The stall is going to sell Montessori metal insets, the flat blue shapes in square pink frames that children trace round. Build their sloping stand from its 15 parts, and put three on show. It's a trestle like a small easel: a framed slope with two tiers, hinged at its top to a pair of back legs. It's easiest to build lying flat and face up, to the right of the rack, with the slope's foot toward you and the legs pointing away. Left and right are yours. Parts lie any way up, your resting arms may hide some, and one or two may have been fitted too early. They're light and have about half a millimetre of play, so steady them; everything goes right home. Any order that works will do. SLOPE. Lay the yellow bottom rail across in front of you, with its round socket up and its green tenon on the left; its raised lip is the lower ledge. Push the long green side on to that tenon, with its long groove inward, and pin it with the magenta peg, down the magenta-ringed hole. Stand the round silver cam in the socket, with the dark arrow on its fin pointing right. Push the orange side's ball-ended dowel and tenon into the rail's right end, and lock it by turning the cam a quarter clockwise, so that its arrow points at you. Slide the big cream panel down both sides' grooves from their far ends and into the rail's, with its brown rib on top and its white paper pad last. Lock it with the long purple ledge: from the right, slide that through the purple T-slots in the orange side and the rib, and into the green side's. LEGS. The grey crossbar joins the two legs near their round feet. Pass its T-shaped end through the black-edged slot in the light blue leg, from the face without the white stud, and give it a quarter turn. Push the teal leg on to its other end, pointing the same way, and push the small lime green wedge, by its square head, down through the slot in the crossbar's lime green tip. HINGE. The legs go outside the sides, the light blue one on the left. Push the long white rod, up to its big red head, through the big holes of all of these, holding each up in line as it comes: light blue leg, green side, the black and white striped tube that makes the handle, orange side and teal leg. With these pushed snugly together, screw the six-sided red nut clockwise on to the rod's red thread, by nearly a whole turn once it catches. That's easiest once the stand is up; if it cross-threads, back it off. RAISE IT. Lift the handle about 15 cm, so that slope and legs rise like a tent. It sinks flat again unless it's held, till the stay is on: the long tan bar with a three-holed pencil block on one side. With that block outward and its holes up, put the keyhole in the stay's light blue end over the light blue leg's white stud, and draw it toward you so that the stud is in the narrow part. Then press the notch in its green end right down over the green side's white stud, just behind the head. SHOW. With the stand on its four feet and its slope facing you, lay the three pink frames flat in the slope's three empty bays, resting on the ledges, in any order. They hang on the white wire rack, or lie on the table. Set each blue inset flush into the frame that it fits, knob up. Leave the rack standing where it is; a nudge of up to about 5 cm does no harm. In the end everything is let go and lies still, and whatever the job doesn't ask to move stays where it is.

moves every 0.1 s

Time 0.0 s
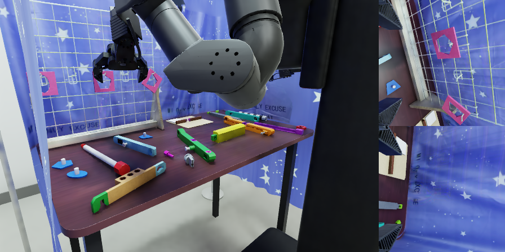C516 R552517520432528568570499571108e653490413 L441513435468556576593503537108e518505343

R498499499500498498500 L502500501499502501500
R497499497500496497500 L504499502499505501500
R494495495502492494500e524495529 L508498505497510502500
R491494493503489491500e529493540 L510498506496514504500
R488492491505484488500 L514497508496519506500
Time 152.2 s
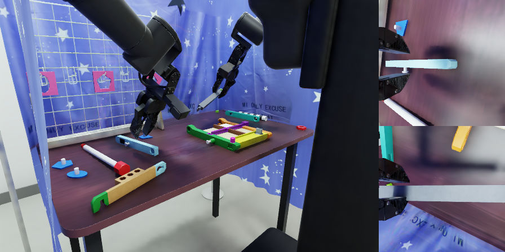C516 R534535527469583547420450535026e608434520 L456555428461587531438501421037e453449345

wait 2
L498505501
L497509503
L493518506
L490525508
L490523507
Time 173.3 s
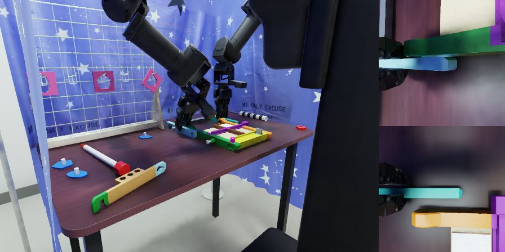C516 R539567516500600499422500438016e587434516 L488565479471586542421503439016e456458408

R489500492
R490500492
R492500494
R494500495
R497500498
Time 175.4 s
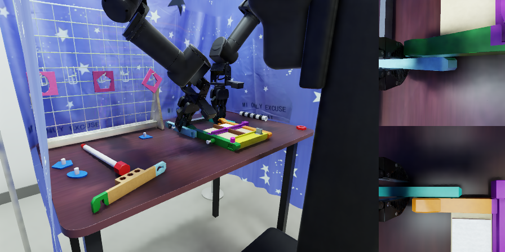C516 R535567513500600499422500438029e584434516 L488565479471586542421503439016e456458408

hold
hold
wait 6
R501488500
R500477500
R500472505501498500500
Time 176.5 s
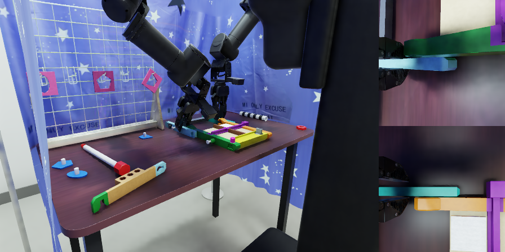C516 R535562512501600499422500437029e585431516 L488565479471586542421503439016e456458409

R500473507502495500500
R501484516505485498500
R503494525508476497500
R504499535511467494500
R506499541513461492500
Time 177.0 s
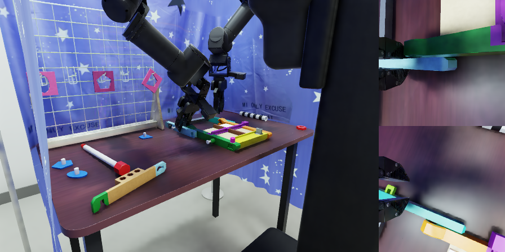C516 R536557524504599513455513412029e579426513 L488565479471586542421503439016e456458409

R505498547514456488500
R507498550514453484500e474505487
R506498553514451479500e474511486
R506501549513452476500
R506501547512454474500
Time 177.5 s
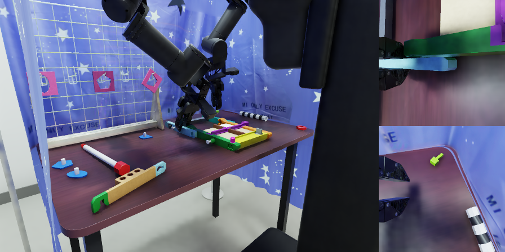C516 R538556550511589544547534418029e565428505 L488565479471586542421503439016e456458409

R509500548511456471500
R509500546510462471500e495524497
R510501541509467472500
R509506531506475476500
R508508525505481480500
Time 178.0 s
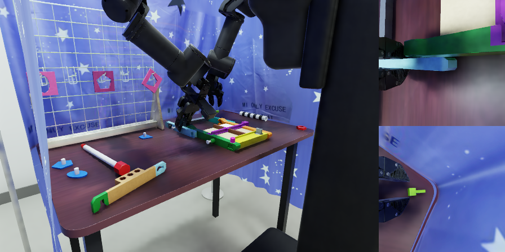C516 R540556571517574566595507468029e561438502 L488565479471586542421503439016e456458409

R505516515503489488500
R505523507501495494500
R503516501
R502506500e505507503
Re504502503
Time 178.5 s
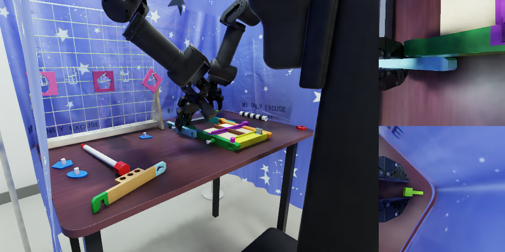C516 R541562573517571568597499476029e562446502 L488565479471586542421503439016e456458409

hold
hold
hold
hold
hold
R501502503
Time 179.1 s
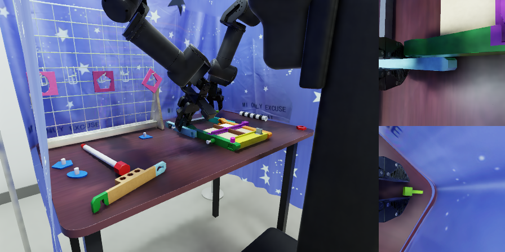C516 R541562574518571568597499476029e563447503 L488565479471586542421503439016e456458409

R502505506
R503509508
R505511510e514516507
R504508506e513512507
R505506500
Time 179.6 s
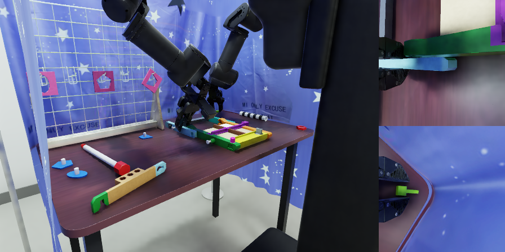C516 R542566577517571568597499476029e566452504 L488565479471586542421503439016e456458409

R499501499
R500500500
hold
hold
R500500500500499500471
R500500500500499500471
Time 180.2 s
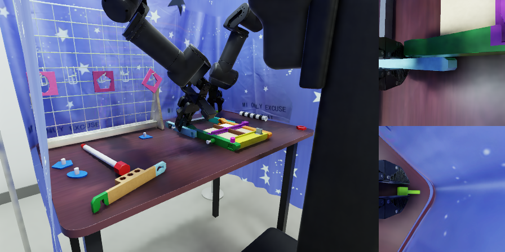C516 R542566577517571568597499476019e566452504 L488565479471586542421503439016e456458409

R500500500500500500479
R500499500500500500484
R500499500500500500484
R500500500500500500484
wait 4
R500500500500500500514
R500500500500500500511
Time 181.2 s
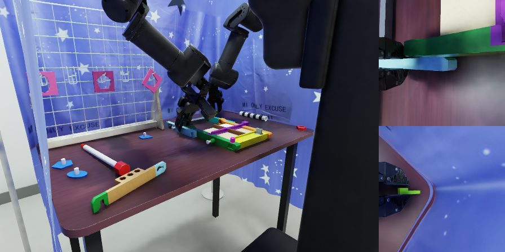C516 R542566577517571568597499476021e566452504 L488565479471586542421503439016e456458409

R500500500500500500509
hold
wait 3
R501500502
R501500504501500500500
R502501507
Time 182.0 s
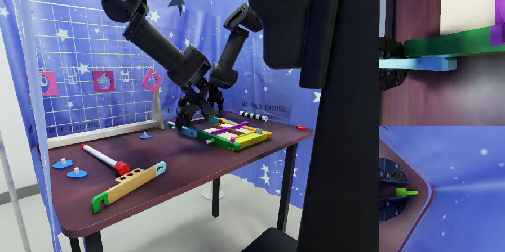C516 R542566578517571569597500476027e567452504 L488565479471586542421503439016e456458409

R503502509502499500500
R503501506
R503501501
hold
Re504502503
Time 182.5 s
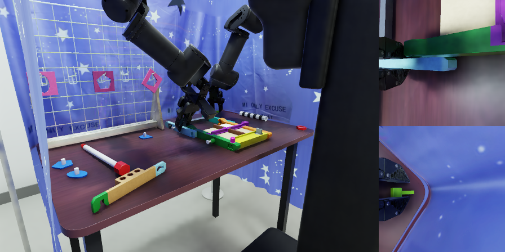C516 R543566580516569570597500477027e567453504 L488565479471586542421503439016e456458409

Re504502503
R501502498
hold
hold
R499500500500500500474
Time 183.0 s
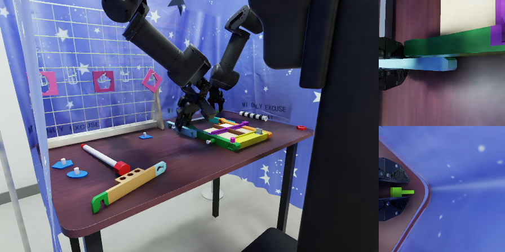C516 R543566580516570570597500477023e568454505 L488565479471586542421503439016e456458409

R500500500500500500474
R500500501500500500481
R501500501500500500484
R500500500500500500484
R500500500500500500484
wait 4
R500490500
R500481500
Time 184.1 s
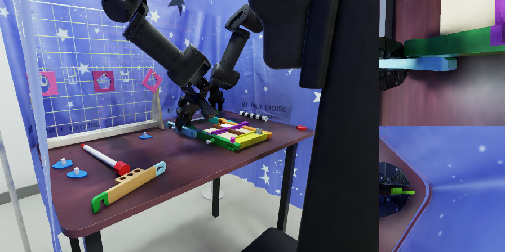C516 R543565579517570570597500477017e569451506 L488565479471586542421503439016e456458409

R498477500498501502490
R498481497497501504490
R494487482488503515490
R491493467480505524490
R488490457472509531490
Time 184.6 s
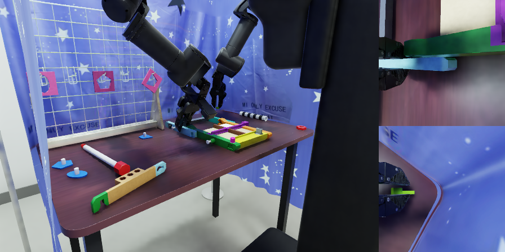C516 R541559569500586551594517470017e582437514 L488565479471586542421503439016e456458409

R485490447466510535490
R484487445461512536490
R485488443458513534490
R487489450461512530490e554521500
R492494455463511525490
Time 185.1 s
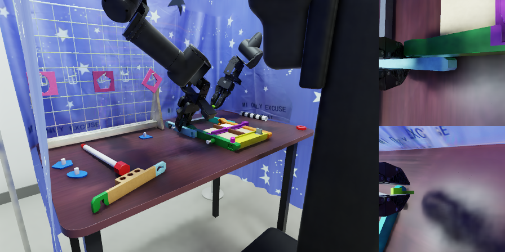C516 R532554539450586490567532433017e616436520 L488565479471586542421503439016e456458409

R495498467472507516490
R498502478480505510490
R494507486490502506490
R495514493
R495509495
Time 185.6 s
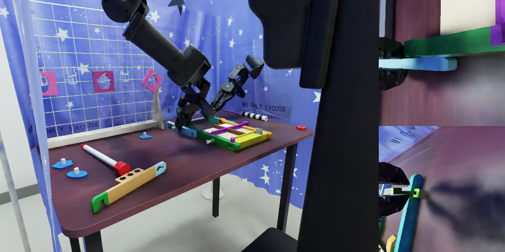C516 R530556530438574474560523423017e619447519 L488565479471586542421503439016e456458409

R497502498
hold
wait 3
R497501499501501500490
R495503498502501499490
R496503497
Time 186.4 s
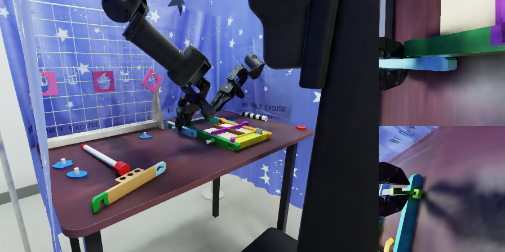C516 R528557529438574475559524423017e618447519 L488565479471586542421503439016e456458409

R498502498
R499502498
R500503498
R501503497
R501502496
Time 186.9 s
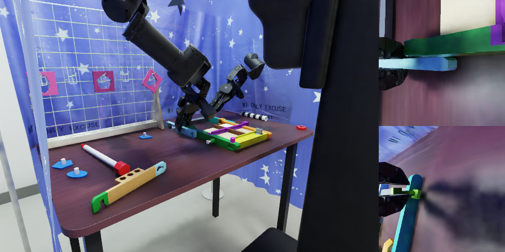C516 R528558529438574476559524423017e617447519 L488565479471586541421503439016e456458409

R501502496498500498490
R502502496496499496490
R501503497492498493490
R499504500490499492490
R497504502491500492490
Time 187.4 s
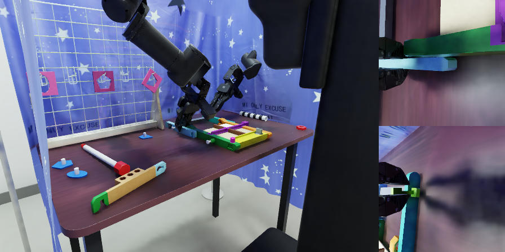C516 R528558529445577466561509421017e612449519 L488565479471586541421503439016e456458408

R497505502492500493490
R497504501496499497490
R498503500
hold
hold
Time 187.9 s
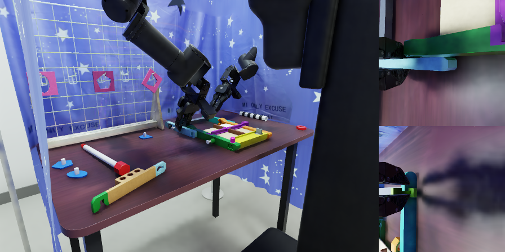C516 R527560530449577462561502421017e608451518 L488565479471586541421503439016e456458409

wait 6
R498500502 L498500503
R496500505 L496500506
R492501511 L492500512
R489502515 L489500516
R488503517 L487500518
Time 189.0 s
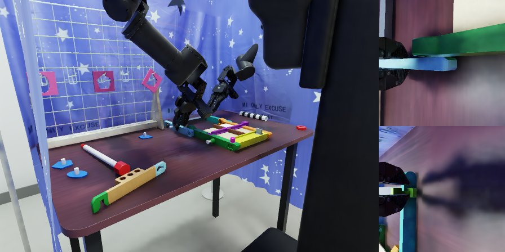C516 R524560535449577462562502421017e603455517 L485565483472586541421503439016e456457410

R488504517 L488499517
R491503513 L491499513
R494503509 L494500509
R497502505 L498500505
R499501503 L500500502
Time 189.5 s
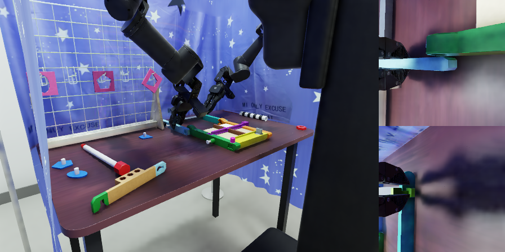C516 R520561539449577462562502421017e598460515 L481565488471586541421503439016e457456411

L501500501
hold
hold
R501501501500501500514 L501500501500500500514
R501501501500501500513 L501500501500500500513
R501501500500501499510 L500500500500500500511
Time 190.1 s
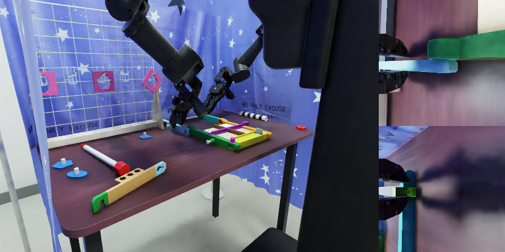C516 R520561538449577462562502421026e598460515 L482565489472586542421504439025e457456412

R502500502 L497501497
R502499503 L497501497
R502500503 L497501497
R502500502 L498501498
hold
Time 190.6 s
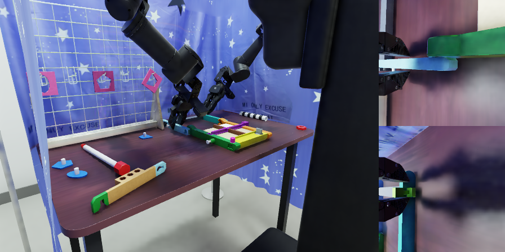C516 R520561539449577462561502421028e598460515 L482565488471586542421503439028e457456411

hold
hold
hold
R505493504500500500519 L503490495500500500527
R510485507500500500519 L507480490500500500527
